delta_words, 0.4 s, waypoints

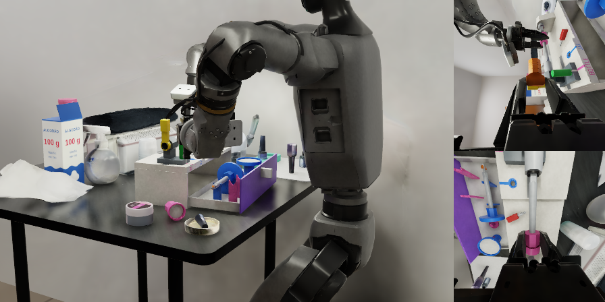R -75 213 1196, -8 99 -10, -94 -5 35, 22. L -80 173 1043, -28 2 96, 0 100 -2, 28. Camera 340, 0 21 98, 100 -1 0

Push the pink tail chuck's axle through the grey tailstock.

R right 4 away 5 ccw 1 close 22 L right 1 tipaway 0 close 28
